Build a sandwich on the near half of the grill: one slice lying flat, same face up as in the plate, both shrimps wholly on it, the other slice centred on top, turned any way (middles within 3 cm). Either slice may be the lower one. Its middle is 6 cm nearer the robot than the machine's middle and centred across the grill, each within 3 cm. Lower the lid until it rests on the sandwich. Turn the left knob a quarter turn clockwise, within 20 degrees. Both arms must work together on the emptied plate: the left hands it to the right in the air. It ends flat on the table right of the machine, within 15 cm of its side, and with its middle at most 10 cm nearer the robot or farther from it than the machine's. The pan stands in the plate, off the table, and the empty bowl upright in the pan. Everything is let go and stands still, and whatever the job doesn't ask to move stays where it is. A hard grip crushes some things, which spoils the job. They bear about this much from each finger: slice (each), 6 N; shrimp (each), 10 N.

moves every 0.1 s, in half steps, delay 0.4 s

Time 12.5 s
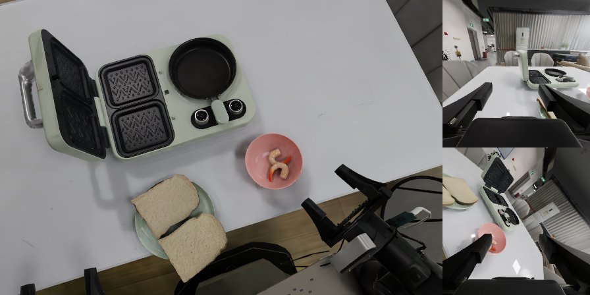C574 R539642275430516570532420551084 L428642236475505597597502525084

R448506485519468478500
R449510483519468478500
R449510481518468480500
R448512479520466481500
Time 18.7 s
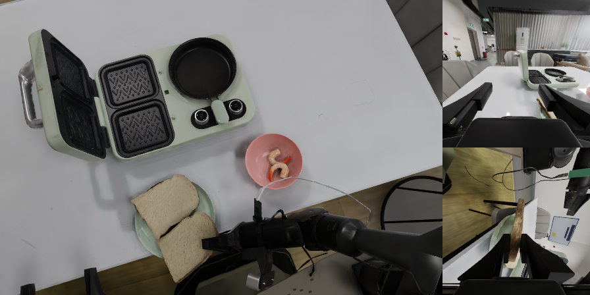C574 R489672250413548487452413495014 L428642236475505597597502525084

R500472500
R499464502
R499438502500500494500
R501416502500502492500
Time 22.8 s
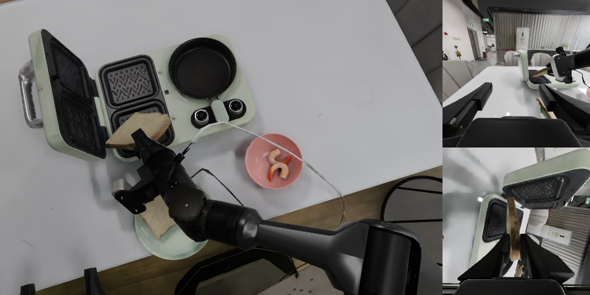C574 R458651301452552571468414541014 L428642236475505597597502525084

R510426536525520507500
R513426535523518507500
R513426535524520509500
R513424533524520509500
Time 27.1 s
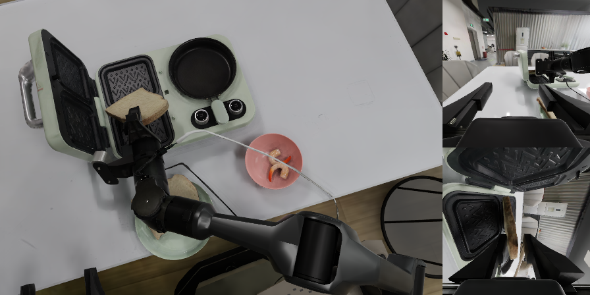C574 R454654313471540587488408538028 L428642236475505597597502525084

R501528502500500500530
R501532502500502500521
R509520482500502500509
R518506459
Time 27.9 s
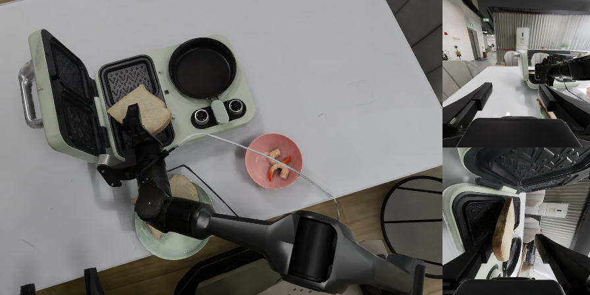C574 R455661311470541586487409539069 L428642236475505597597502525084

R537418486496504486500
R547446489491502474500
R558484488486500463500
R564510487484496456500
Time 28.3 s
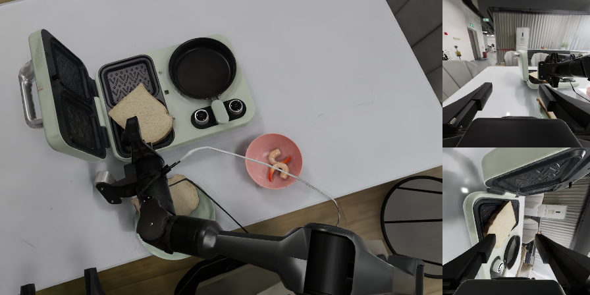C574 R456651303468540586487408538069 L428642236475505597597502525084

R568524489482494455493
R570534487480492455493
R570536487478490454494
R569536485477488456500
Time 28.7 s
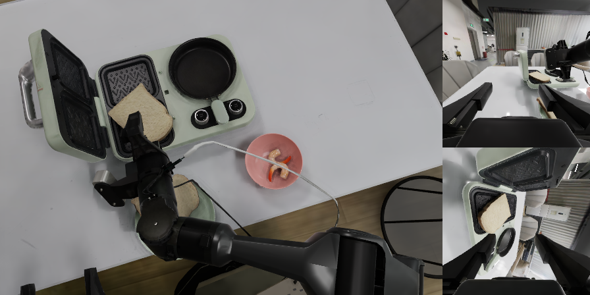C574 R463643301474549583473414543069 L428642236475505597597502525084

R567538484475486457495
R568540482472484459500
R568542480471482458495
R568542480468482459500
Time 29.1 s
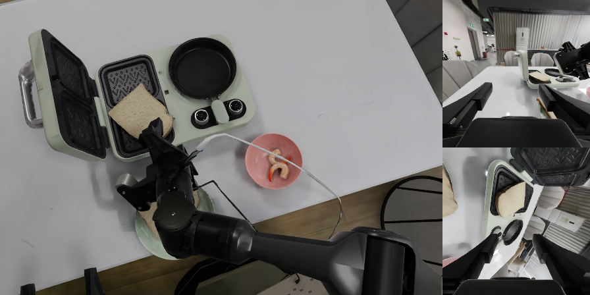C574 R474646299482563576452427549061 L428642236475505597597502525084

R569544478467480463495
R567548476464480465500
R567550476462478466495
R566550473459478467500
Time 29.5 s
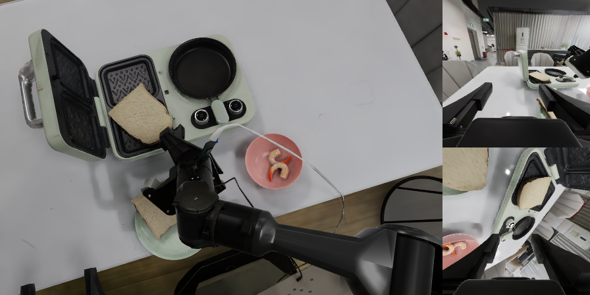C574 R485649297491575566434446552054 L428642236475505597597502525084

R567552471458476471495
R567552470455476475500
R568554468454476478495
R566554465451476482500
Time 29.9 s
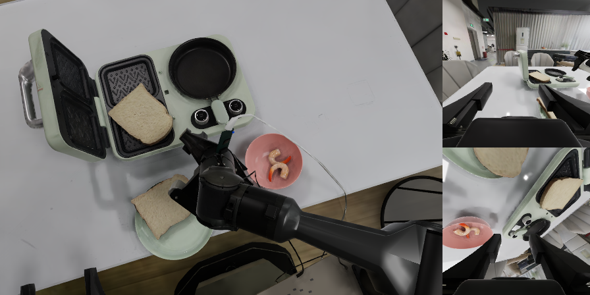C574 R497652296498586552422467553048 L428642236475505597597502525084

R564554465450478485495
R563554462447478489500
R539546466458486494500
R533546464461488499500
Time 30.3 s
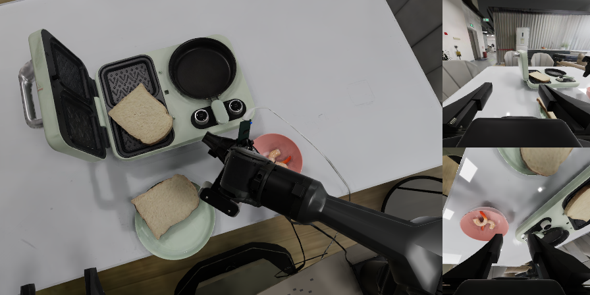C574 R509656294504594534413486547042 L428642236475505597597502525084

R529546465460490501500
R529546465460490501500
R516540467466492501500
R505542468473496500488
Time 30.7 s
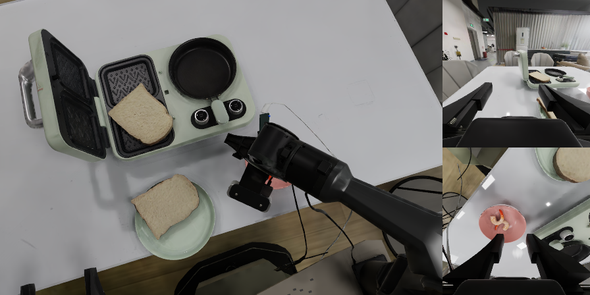C574 R519660293506598518409498541038 L428642236475505597597502525084

R499546468479498502488
R496548470480500503495
R493548473480500503500
R488544476482500505500
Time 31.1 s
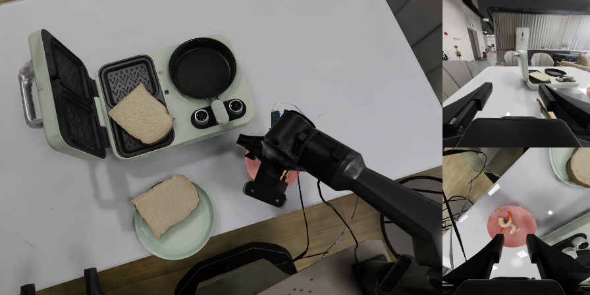C574 R524662292505600508407502537032 L428642236475505597597502525084

R488546476482500505500
R489548474482502503500
R488544476482502503500
R488540476482502503500
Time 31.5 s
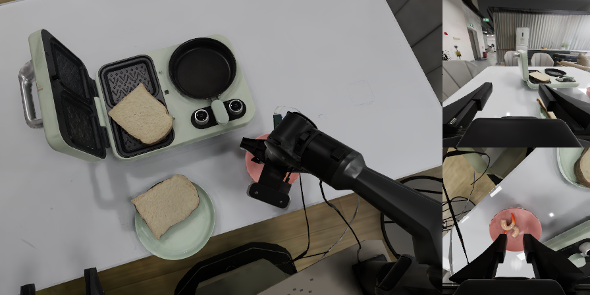C574 R525665291506600506407503536027 L428642236475505597597502525084

R488536476483502501500
R488536476483502501500
R489534474483502501500
R489534474483502501500
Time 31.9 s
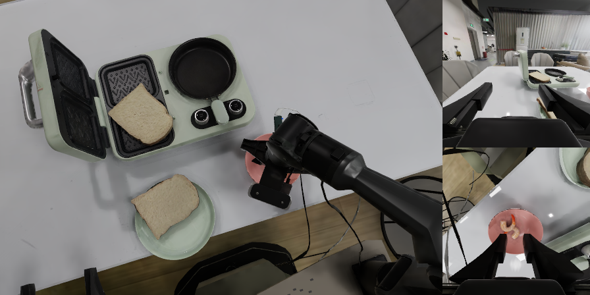C574 R526667291505600506407502536027 L428642236475505597597502525084

R490528478485502502500
R490516485489502503500
R494506492
R499502496
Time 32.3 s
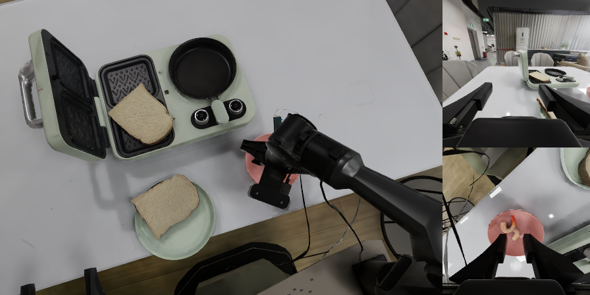C574 R525669290505600503407504536027 L428642236475505597597502525084

hold
hold
hold
R505520497501494498489
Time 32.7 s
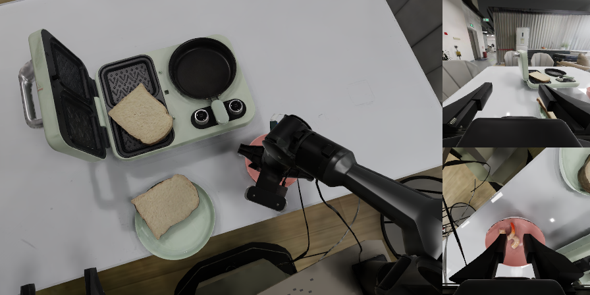C574 R524671288504600499407504536027 L428642236475505597597502525084

R507536496502490499489
R507536498502490499494
R504534501502492499500
R501528502502494499500
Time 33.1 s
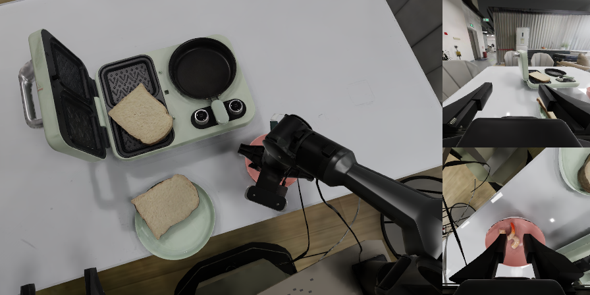C574 R525672288504600498407504536021 L428642236475505597597502525084

R501524502
R501520502
R501518502
R501518502
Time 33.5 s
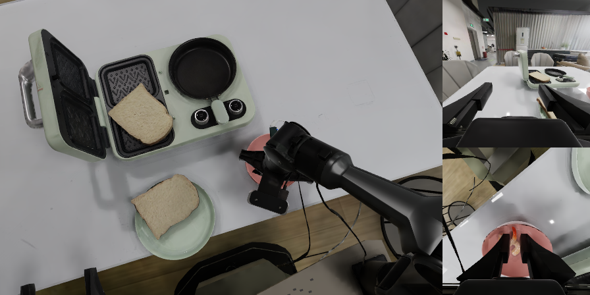C574 R525678287504600499406504533016 L428642236475505597597502525084

R501514502
R501514502
R501516502
R503514503
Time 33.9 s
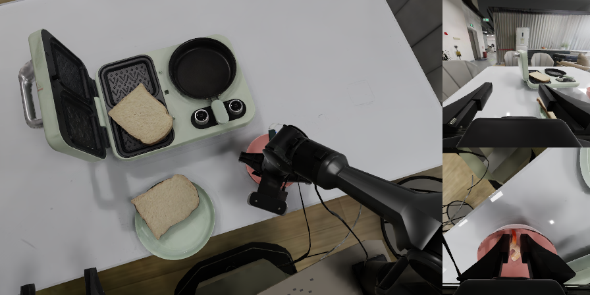C574 R526681287504600499405504532016 L428642236475505597597502525084

R503510503
R501504502
R501502502
R503502503
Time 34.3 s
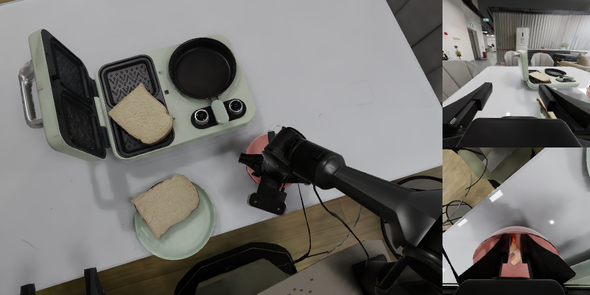C574 R526683287504600499405504532016 L428642236475505597597502525084

R503502503
hold
hold
hold
hold
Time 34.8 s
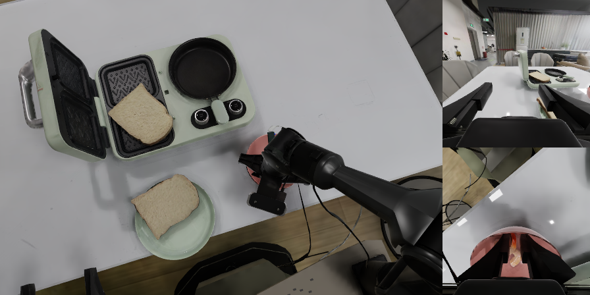C574 R526684288504600499405504532016 L428642236475505597597502525084

hold
R501500498500500500493
R501500498500500500493
R498488499
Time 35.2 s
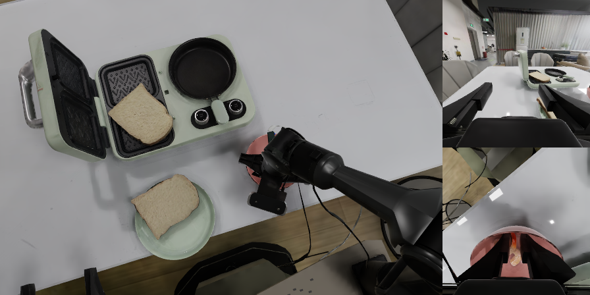C574 R526684288505600500405504531016 L428642236475505597597502525084

R498476499
R498454499503500503500
R498432499505500506500
R491412502511502512500
R484400504516504517500
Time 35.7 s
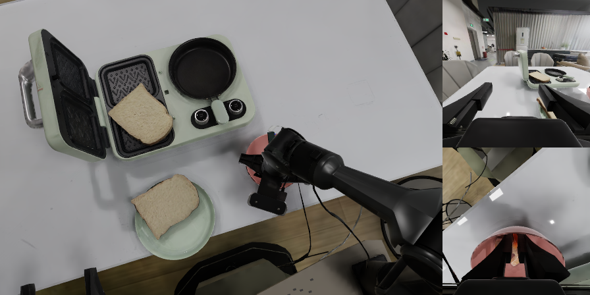C574 R526684288505600499405505531008 L428642236475505597597502525084

R472418511515520521500
R462440516512532522500
R452458521508542523500
R445464524507544525500
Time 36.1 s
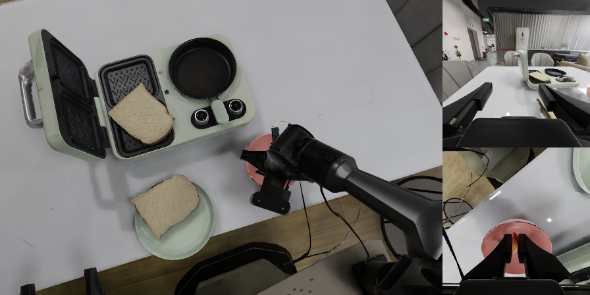C574 R525673289500600505405498532008 L428642236475505597597502525084

R438466526507546527500
R435472529506546529500
R433474530506546531500
R430472532505546533500
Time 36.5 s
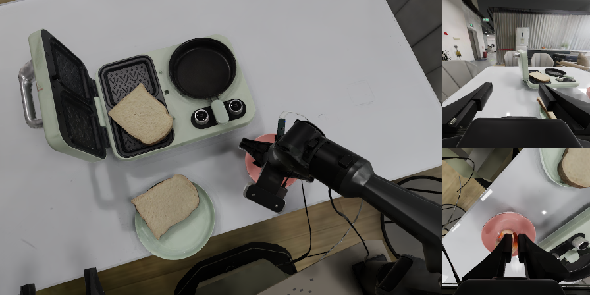C574 R521665291493599511413488548008 L428642236475505597597502525084

R430468534505546535500
R427466535502546536500
R427464535502544536500
R427462535502544536500
